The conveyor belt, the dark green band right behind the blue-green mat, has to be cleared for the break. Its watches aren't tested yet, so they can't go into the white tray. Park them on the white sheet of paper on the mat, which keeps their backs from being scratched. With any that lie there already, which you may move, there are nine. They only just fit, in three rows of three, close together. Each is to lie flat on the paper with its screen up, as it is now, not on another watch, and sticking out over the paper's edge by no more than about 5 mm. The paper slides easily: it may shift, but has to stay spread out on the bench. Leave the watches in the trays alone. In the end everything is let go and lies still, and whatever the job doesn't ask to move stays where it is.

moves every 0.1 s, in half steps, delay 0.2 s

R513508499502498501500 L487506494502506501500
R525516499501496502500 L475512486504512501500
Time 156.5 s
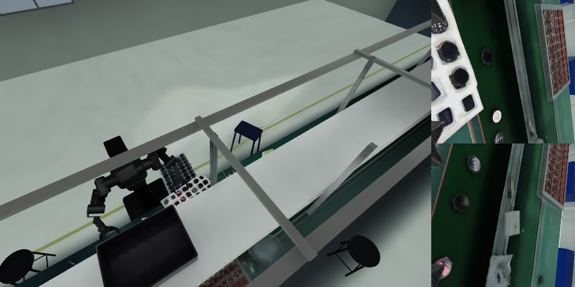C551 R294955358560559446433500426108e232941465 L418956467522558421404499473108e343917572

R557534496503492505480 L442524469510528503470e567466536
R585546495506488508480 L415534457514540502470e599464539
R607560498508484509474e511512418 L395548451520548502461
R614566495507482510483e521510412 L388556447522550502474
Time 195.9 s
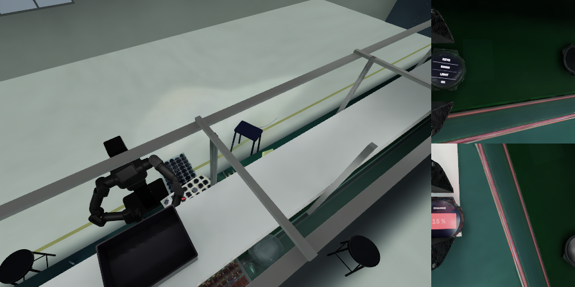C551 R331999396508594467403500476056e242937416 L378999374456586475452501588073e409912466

R501522502 L497524495500504500500
R499524502 L499526502
R499520504 L499520502
R498512506 L501510502
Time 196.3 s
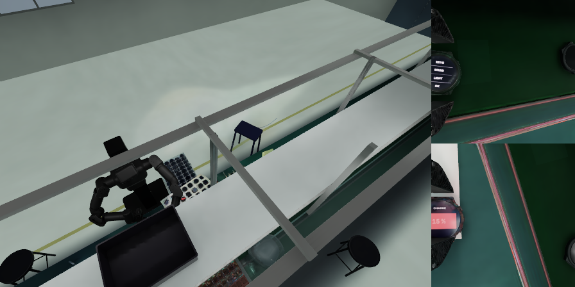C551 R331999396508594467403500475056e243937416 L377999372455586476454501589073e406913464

R498506508e500496492 L501504502
R500504506e501494490
R499502504
hold
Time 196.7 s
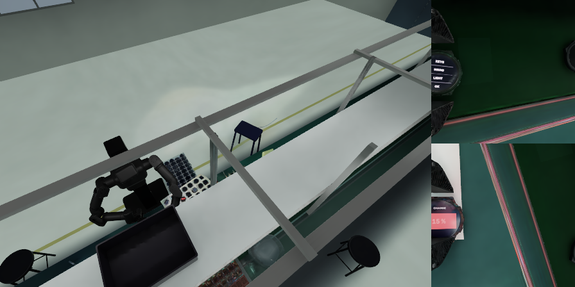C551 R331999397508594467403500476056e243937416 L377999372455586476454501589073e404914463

hold
hold
hold
R499502502500502500514 L500500500500500500477
R499502502500502500512 L500500500500500500477
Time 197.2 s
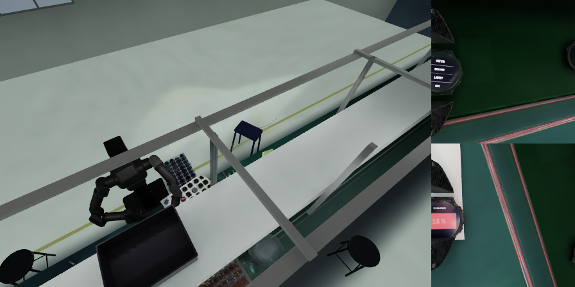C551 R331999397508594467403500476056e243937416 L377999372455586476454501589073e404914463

R500500500500500500509 L500500500500500500483
L500500500500500500494
L500500500500500500494
L500500500500500500494
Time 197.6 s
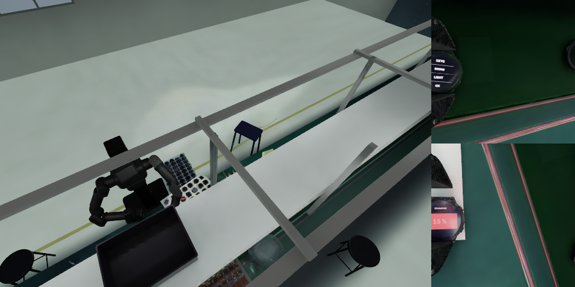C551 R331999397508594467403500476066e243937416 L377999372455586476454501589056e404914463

L500500500500500500504
R500488500
R500476500
R503480482500492500500 L499482502
R502492463500486500500 L499464502500498500500
R500494421498472499500 L495466509498484499500
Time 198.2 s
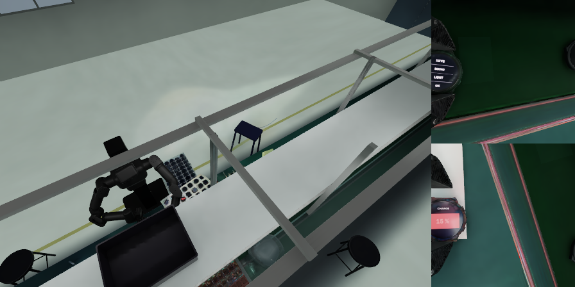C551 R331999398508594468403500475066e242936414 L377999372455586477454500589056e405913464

R498494393498458499500 L489476518498470499500
R495488359496452501505 L476478541500454500500
R497486353496448501505 L466474553499442502500
R496486347496446501500 L459478561499436504500
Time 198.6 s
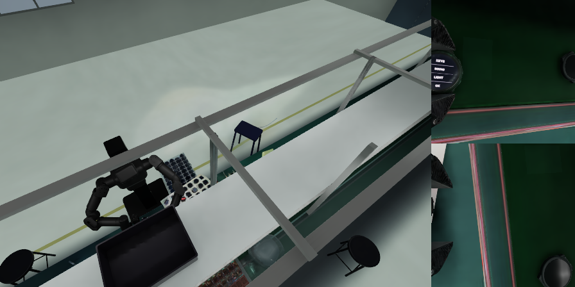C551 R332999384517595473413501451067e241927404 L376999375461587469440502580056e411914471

R496492349496446501500 L459486563499432504500e459600584
R495498359495452503500 L460496566501432504500e419622585
R496500376495458503500 L456500564500430506500
R500500429498474501500 L467500541500460506500
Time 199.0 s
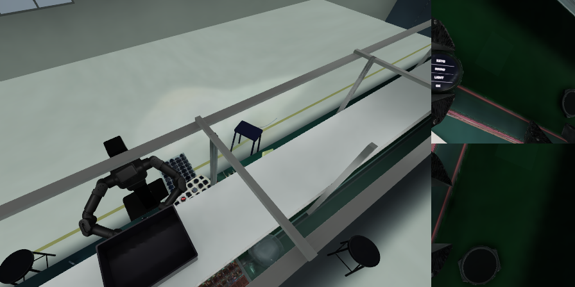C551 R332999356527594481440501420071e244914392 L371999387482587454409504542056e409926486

R500496458499486502500 L469504543500458508500
R501500469502486501500 L482502549498436501500e387562567
R500496473498492499500 L456508560502442507500e391550568
R501496488 L470508552503452505500
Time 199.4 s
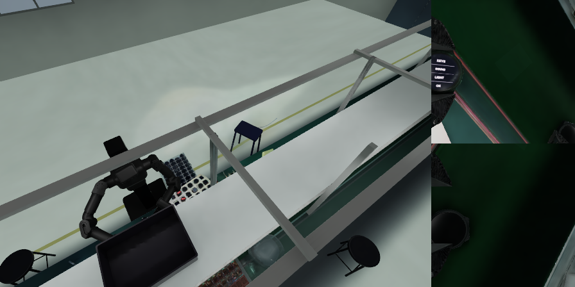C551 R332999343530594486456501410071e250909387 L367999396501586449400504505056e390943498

L482500526499472504500
L489502516499488502500
L501498502500494500500e515498504
Le521496500
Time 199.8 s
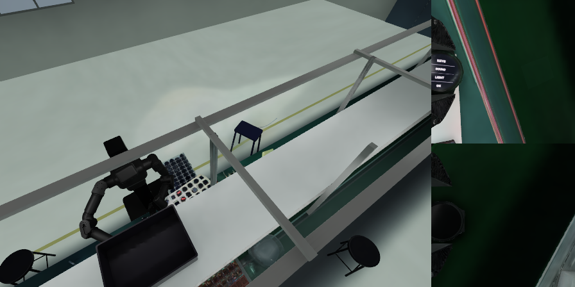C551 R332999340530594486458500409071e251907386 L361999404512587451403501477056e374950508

L506500500
hold
hold
hold
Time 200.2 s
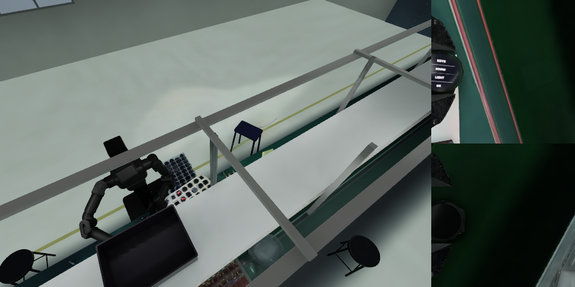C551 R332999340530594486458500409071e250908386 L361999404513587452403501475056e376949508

hold
R501504498 L499502496
R499510496500504500500 L498504491500504500500
R499520498 L496512493e524494495
R501528502 L497518495e528494498
R501526504 L499522502
R498520506 L498518501
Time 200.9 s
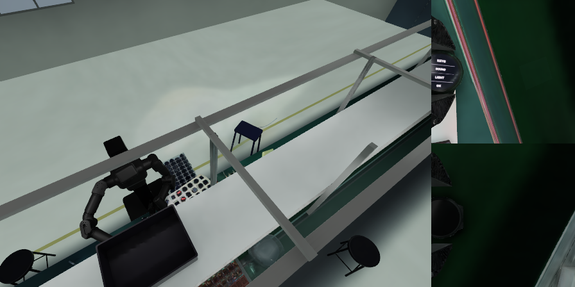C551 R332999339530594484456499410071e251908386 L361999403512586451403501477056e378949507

R501510504 L499510504
R499506504 L496504505
R501504504 L497502503e518494503
R501504504 Le523494500
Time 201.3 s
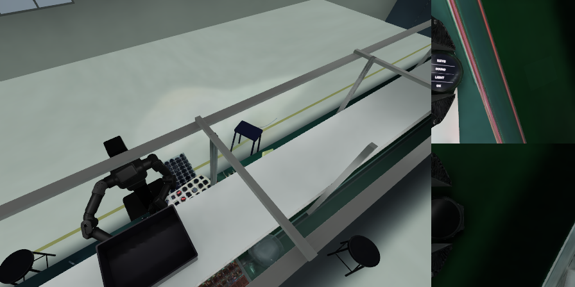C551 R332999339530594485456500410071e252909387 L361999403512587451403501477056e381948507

R501504502
R501502502
hold
hold
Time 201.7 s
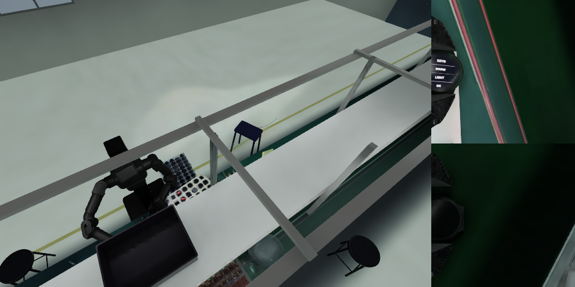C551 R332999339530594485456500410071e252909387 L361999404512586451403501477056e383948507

hold
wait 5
R500500500500500500477 L501500502
R500500500500500500477 L501500504
R500500500500500500482
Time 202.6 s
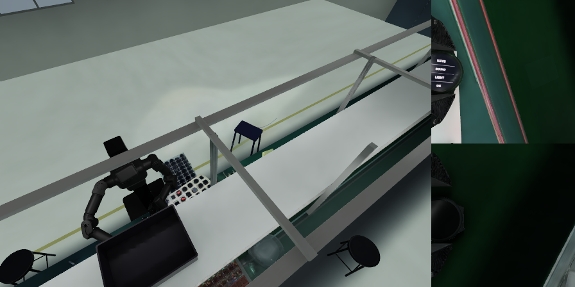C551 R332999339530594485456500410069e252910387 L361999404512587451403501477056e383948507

R500500500500500500493
R499480502500500500494 L498500499500500500514
R499462502500498500494 L498500499500500500512
R507466519500492500504 L498492499500500500510
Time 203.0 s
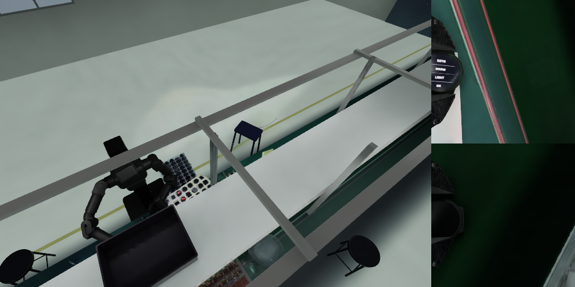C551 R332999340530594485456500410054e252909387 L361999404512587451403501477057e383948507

R514478537498484499500 L500484500e513496498
R525478580500472500500 L515484506e526492505
R528468606499462502500 L535488514500502500500
R536476621500458500500 L566478532502504501500
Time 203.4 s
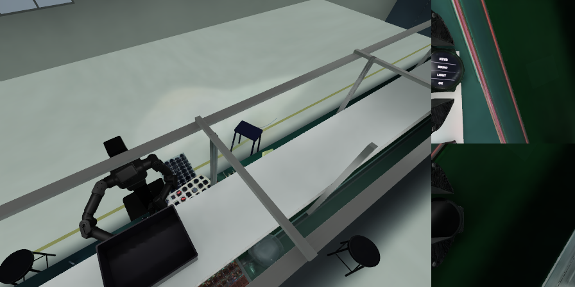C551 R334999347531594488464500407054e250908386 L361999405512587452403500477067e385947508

R538488621498456499500e500512506 L592464543504506499500
R535502625500456500500e508522509 L615454550505506497500
R539504632502456499500 L617450550504506499500
R534506620500460500500 L619452551504506499500
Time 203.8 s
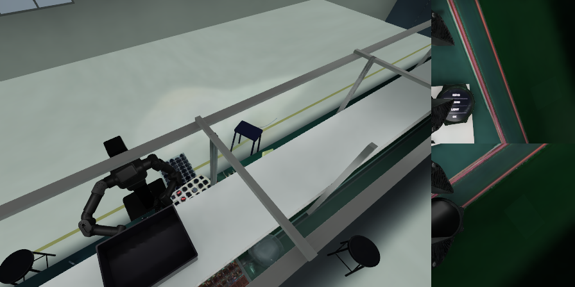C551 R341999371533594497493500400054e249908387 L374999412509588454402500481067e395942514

R528508606500464500500 L616456552505506497500
R522504567500476500500 L600464543503506497500
R512502537500486500500 L580468533502504499500
R505498510498494499500 L544480519
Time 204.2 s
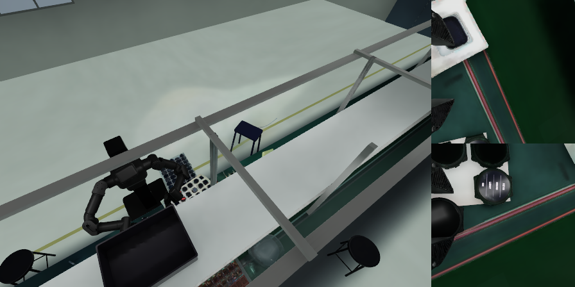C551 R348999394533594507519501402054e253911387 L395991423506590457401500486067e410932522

R501498502 L523490507e526470510
L505498504e517478505
L503498503
L498500499
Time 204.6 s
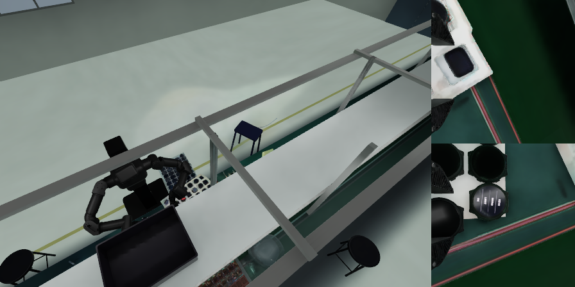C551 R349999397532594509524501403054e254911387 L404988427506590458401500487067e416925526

hold
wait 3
R501502502
R502506507
R502514509
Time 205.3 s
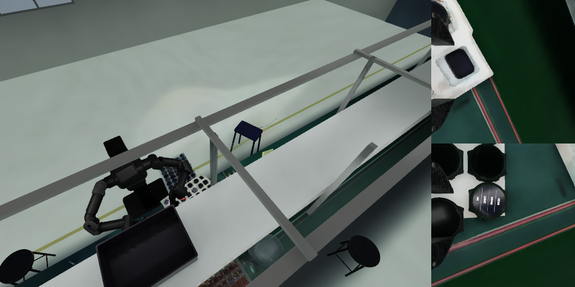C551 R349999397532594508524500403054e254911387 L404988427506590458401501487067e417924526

R498524506
R499524504
R498520506
R500512506
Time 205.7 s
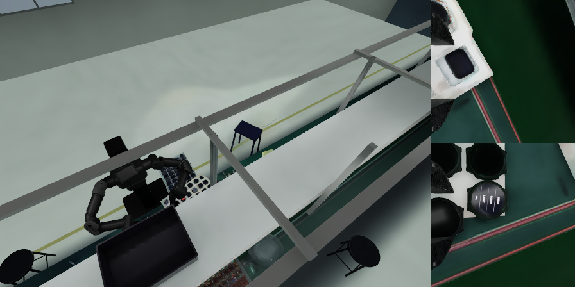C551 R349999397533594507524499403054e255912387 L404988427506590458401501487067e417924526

R499506504
R499504504
hold
hold
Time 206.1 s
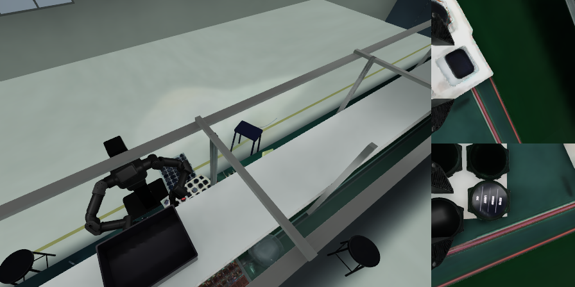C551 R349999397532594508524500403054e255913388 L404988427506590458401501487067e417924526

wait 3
R501500498502498501514
R501500496502498501508
R502498494502500501505
R502496492
R504494495512500503500
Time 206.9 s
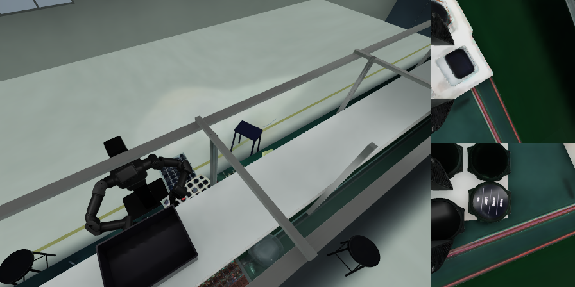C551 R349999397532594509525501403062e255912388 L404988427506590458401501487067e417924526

R504492495521500506500
R505490489520502504500
R505490489518502503500
R501494498510500503500
